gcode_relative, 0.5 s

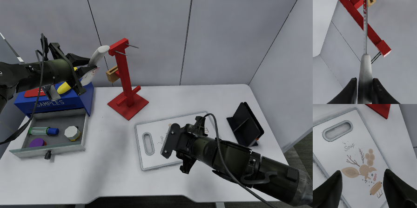R 233 -74 234, 60 29 -74, 79 -32 52, 44. L 396 195 383, 77 -49 -41, 63 48 60, 17. Camera -11 -10 699, 63 2 -78, 1 -100 -2

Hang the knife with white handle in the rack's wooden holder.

T1 G91 G1 X-0.4 Y-0.4 Z0.4 A0.0 B0.0 C0.0 S46.2
T2 G91 G1 X31.3 Y19.0 Z43.5 A-15.8 B0.9 C4.5 S0.0
